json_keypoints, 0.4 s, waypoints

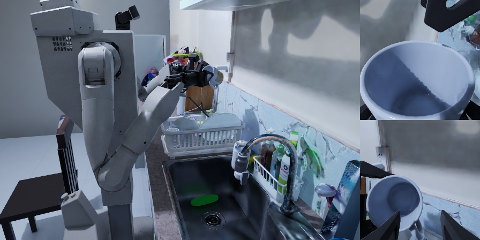R 468 -94 639, 83 56 8, 56 -83 0, 45. L 514 -13 616, 73 -68 -11, -36 -24 -90, 78. Camera 168 -1190 826, 14 93 -34, 99 -15 0
{"right": {"points": [369.2, -160.3, 629.4, 450.1, -66.4, 639.3, 486.7, -120.7, 639.3]}, "left": {"points": [427.0, 68.6, 629.2, 496.4, -24.5, 571.4, 531.8, -1.3, 660.3]}}

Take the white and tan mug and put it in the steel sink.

{"right": {"points": [411.3, -130.7, 627.4, 492.1, -36.6, 637.5, 528.8, -91.2, 637.8]}, "left": {"points": [427.0, 68.6, 629.2, 503.7, -19.7, 589.5, 524.6, -6.0, 642.1]}}
